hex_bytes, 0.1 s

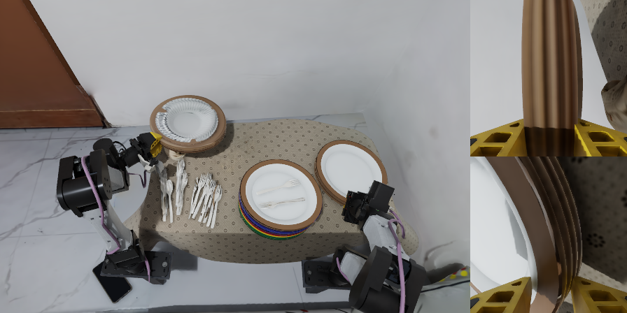R 410 923 374, 4 82 58, -22 57 -79, 28. L -242 827 553, 75 8 65, -4 100 -7, 29. Camera 965, 2 86 51, 100 -2 0

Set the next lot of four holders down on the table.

7FA7FC800800800800FFF800800800800800800FFF
